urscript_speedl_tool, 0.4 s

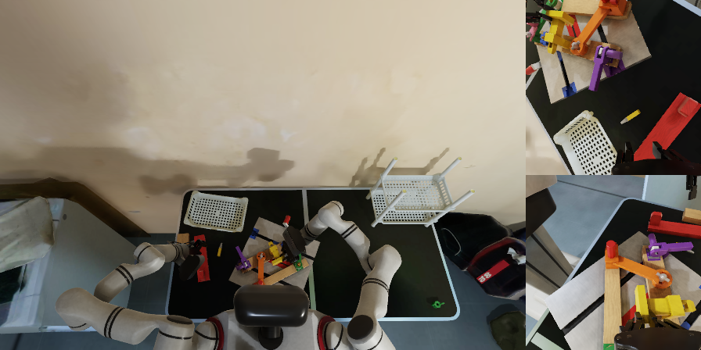R 84 1185 304, -44 86 -24, -45 2 89, 13. L -247 1177 334, 30 90 32, -63 44 -64, 34. Camera 1329, 0 87 50, 100 0 0

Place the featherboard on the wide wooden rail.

speedl(in_tool([0.000, 0.003, -0.002, 0.00, 0.01, 0.01]), a=5) # right
rq_move(147) # right
speedl(in_tool([0.000, 0.000, 0.000, 0.00, 0.00, 0.00]), a=5) # left
rq_move(117) # left
